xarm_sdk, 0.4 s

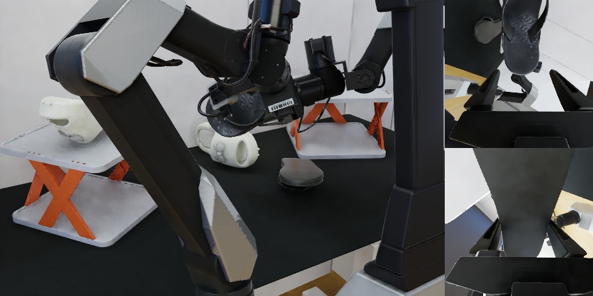R 279 79 262, 5 100 -8, -52 -5 -85, 78. L 186 106 325, 69 -61 -39, 52 4 85, 95. Camera -490 621 553, 79 -48 -38, -52 -85 -1
right.set_servo_cartesian([279.5, 78.6, 262.3, -95.5, 31.1, -5.5])
right.set_gripper_position(702)
left.set_servo_cartesian([185.5, 105.8, 325.0, 114.6, 20.6, 57.3])
left.set_gripper_position(850)

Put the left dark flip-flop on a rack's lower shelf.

right.set_servo_cartesian([279.7, 78.6, 262.6, -95.5, 31.1, -5.5])
right.set_gripper_position(335)
left.set_servo_cartesian([204.3, 88.9, 308.9, 115.9, 19.6, 58.3])
